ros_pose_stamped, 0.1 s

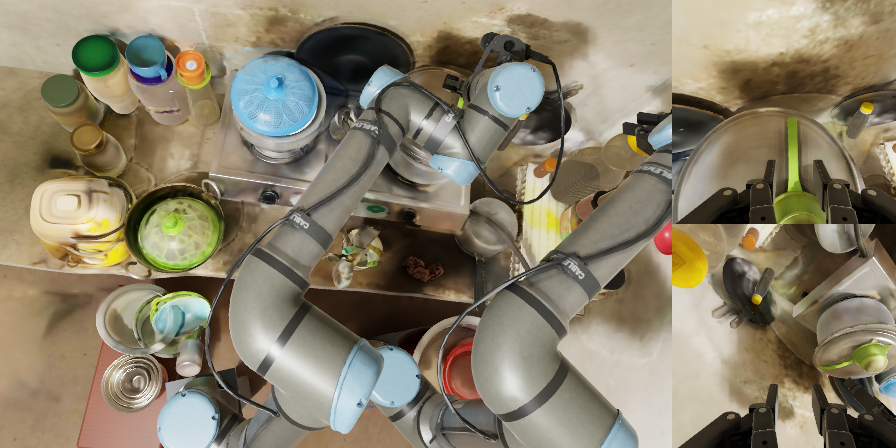R 343 -684 500, 63 21 -75, -37 93 -5, 33. L 511 -459 383, 47 -27 -84, -50 -87 0, 36. Camera 76 9 1203, 25 -16 -96, -21 -97 11
right_pose: {position: {x: 0.3434, y: -0.6842, z: 0.5003}, orientation: {x: -0.188, y: 0.915, z: 0.044, w: 0.354}}
right_gripper: {position: 0.0330}
left_pose: {position: {x: 0.5113, y: -0.4588, z: 0.3831}, orientation: {x: 0.926, y: -0.248, z: 0.274, w: 0.072}}
left_gripper: {position: 0.0359}

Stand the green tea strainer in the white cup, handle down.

right_pose: {position: {x: 0.3435, y: -0.6840, z: 0.5005}, orientation: {x: -0.188, y: 0.915, z: 0.044, w: 0.354}}
right_gripper: {position: 0.0323}
left_pose: {position: {x: 0.5112, y: -0.4590, z: 0.3750}, orientation: {x: 0.927, y: -0.248, z: 0.273, w: 0.071}}
left_gripper: {position: 0.0351}
